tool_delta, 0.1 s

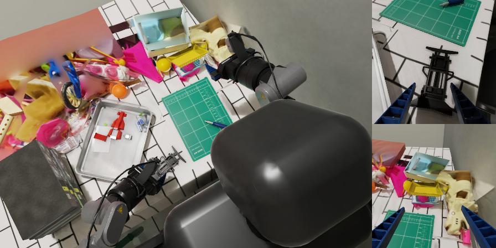R 115 779 456, -47 60 65, 81 0 58, 101. L -107 959 98, 43 73 53, 78 0 -62, 62. Camera 1004, 0 96 27, 100 0 0

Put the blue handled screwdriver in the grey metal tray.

L529509503494498509501
